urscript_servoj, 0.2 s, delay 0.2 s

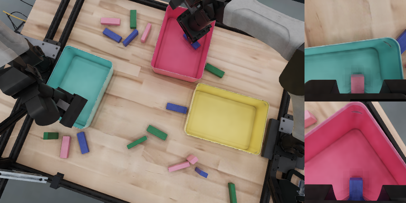R joints -31 138 117 -51 1 1, 262 -38 27, 16 25 -95, 84 -55 0, 20. L joints -38 68 30 -35 -9 -26, -107 310 23, -5 -33 -94, -98 18 -1, 21. Camera -119 1 710, 16 5 -99, 31 -95 0
servoj([-0.5485, 2.4049, 2.0340, -0.8967, 0.0100, 0.0204]) # right
rq_move(185) # right
servoj([-0.6699, 1.1825, 0.5202, -0.6095, -0.1635, -0.4619]) # left
rq_move(184) # left

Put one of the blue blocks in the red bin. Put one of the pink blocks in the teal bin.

servoj([-0.5495, 2.4061, 2.0310, -0.8951, 0.0112, 0.0220]) # right
rq_move(255) # right
servoj([-0.6832, 1.1704, 0.5172, -0.6020, -0.1369, -0.4391]) # left
rq_move(255) # left
